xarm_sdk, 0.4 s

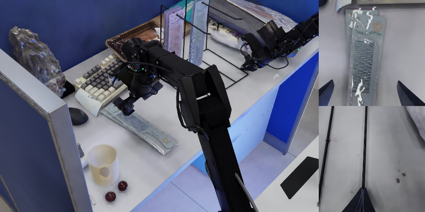R 420 -257 12, 61 10 -78, -5 -98 -17, 4. L 487 201 78, 31 3 -95, 13 -99 2, 87. Camera -135 694 843, 52 -49 -70, -69 -73 0
right.set_servo_cartesian([420.3, -257.3, 12.2, -167.7, -36.7, -10.5])
right.set_gripper_position(40)
left.set_servo_cartesian([487.4, 201.3, 77.9, 179.1, -18.1, 8.0])
left.set_gripper_position(841)

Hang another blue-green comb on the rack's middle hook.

right.set_servo_cartesian([420.3, -257.5, 12.3, -167.7, -36.7, -10.6])
right.set_gripper_position(0)
left.set_servo_cartesian([482.9, 209.6, 74.5, 180.4, -15.0, 7.5])
left.set_gripper_position(850)
